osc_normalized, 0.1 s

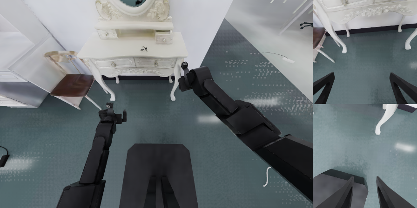R 569 -139 55, 40 7 -91, 29 -96 5, 40. L 454 281 -46, 84 12 -53, 4 -99 -16, 99. Base. Camera 216 23 466, 49 0 -87, 1 -100 0

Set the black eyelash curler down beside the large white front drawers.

[-0.058, 0.057, 0.035, -0.052, 0.124, 0.055, 0.19, -0.090, 0.001, 0.008, 0.001, -0.007, -0.002, -0.98, 0.000, 0.000, 0.000]
